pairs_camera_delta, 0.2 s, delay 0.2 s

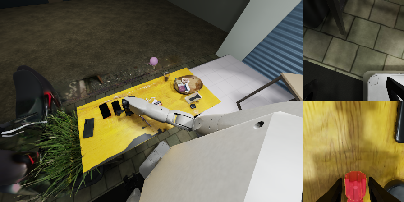R -213 122 860, -14 54 83, -44 -78 44, 35. L -224 787 928, -42 6 91, 70 -61 37, 89. Base. Head -45 60. Camera 825, 1 -50 -86

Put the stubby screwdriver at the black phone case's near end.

R: position x=+1 y=+2 z=-2 rotation rx=-0.7 ry=+0.2 rz=-0.2 grip=-1 | L: position x=+0 y=+0 z=+0 rotation rx=+0.0 ry=-0.1 rz=-0.1 | base forward=+0 left=+0 turn_left=+0.0 | head pan=+0.0 tilt=-0.1
